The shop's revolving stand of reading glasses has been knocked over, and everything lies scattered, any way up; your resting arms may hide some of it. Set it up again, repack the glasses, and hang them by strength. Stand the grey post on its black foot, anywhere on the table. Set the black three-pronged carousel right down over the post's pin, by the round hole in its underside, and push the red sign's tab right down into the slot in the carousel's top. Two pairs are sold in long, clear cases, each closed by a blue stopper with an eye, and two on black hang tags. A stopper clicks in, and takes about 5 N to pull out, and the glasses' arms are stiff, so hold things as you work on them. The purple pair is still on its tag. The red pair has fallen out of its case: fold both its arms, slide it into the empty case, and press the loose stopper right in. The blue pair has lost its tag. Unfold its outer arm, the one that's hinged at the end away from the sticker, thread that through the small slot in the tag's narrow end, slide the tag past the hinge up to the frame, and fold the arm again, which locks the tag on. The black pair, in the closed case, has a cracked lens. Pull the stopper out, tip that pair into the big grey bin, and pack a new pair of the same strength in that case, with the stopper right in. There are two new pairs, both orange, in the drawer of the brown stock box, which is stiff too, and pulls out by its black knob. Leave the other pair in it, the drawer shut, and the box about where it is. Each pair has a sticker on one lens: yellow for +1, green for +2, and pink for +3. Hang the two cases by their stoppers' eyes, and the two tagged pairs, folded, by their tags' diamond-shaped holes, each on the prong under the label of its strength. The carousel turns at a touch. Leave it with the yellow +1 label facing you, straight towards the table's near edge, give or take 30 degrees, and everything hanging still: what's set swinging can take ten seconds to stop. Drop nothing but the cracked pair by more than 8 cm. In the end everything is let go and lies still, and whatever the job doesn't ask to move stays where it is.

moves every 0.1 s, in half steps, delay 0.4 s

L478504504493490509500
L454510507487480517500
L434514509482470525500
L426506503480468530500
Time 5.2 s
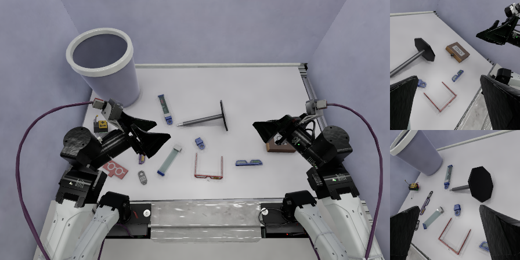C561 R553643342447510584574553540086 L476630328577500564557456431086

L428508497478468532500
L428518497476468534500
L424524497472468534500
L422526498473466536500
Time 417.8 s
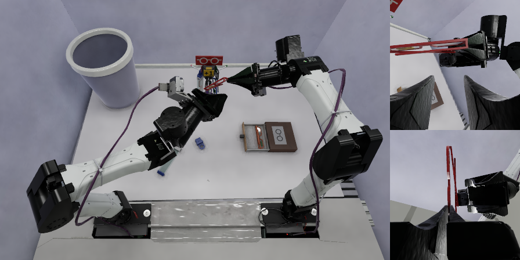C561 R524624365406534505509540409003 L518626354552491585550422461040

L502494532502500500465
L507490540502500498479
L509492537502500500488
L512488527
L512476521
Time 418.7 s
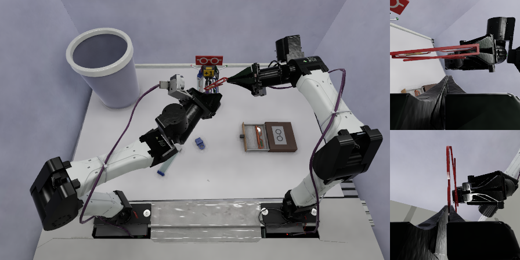C561 R524624365406534505509540409003 L518627358551492586551423462000

L508478533
L510484525
L507490520
L505492520
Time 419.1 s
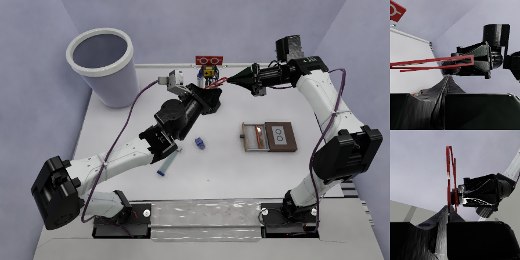C561 R524624365406534505509540409003 L517624360550489586550423461000

L505492518
L506500504498500500520
L509504491498500500520
L509510481498500500518
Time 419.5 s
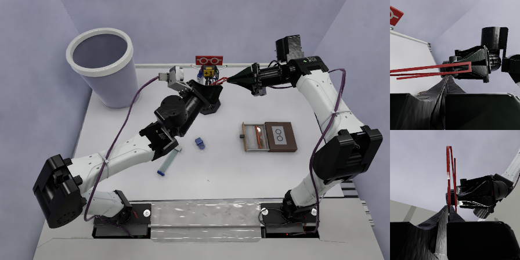C561 R524624365406533505509540409003 L518623362551489585550423460000

L503510486
L505514480498498500521
L500516478498498500521
L498516476498498500515
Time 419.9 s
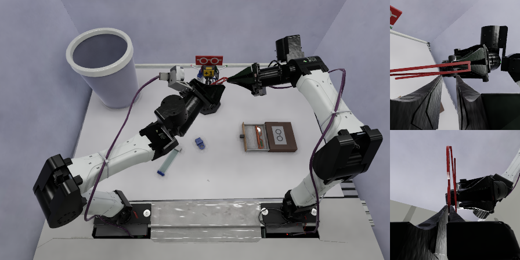C561 R524624365406533505509540409003 L518623361551489585549423460020

L496510476
L494504478
L494504478
L497504480
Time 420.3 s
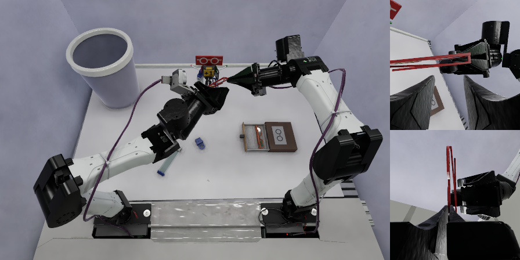C561 R524624365406533505509540409003 L520625359552491585550423461040

L497504484
L495500490
L494500494
L494500494
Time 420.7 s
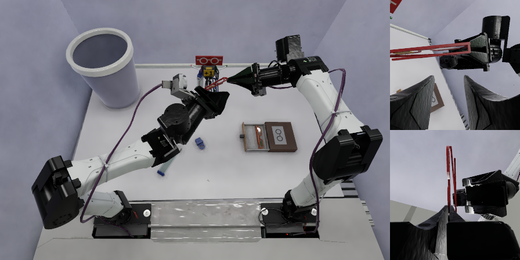C561 R524624365406534505509540409003 L520626356552491585550423461040

L496500494
L496500494
L496498494
L498498496
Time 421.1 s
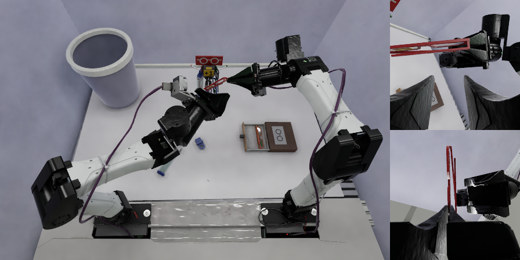C561 R524624365406534505509540409003 L520626355551491585550423461040

hold
hold
L502504500
L502504500
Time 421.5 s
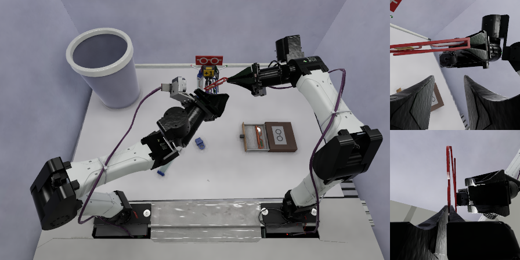C561 R524624365406534505509540409003 L519626355551490586550423461040

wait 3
L490526497491506513514
L478550496484512525514
L465574492475518538511
L459588491469522546500
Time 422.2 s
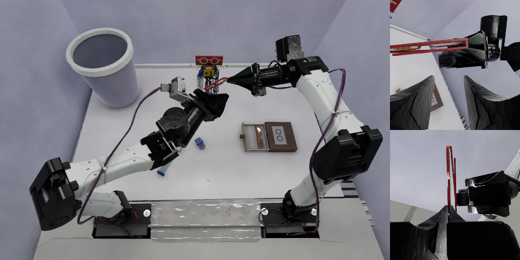C561 R524624365406534505509540409003 L519626355551490585550422461040

L459602489466522551500
L467610484462526553500
L467608482462526553500
L465594481462528551500
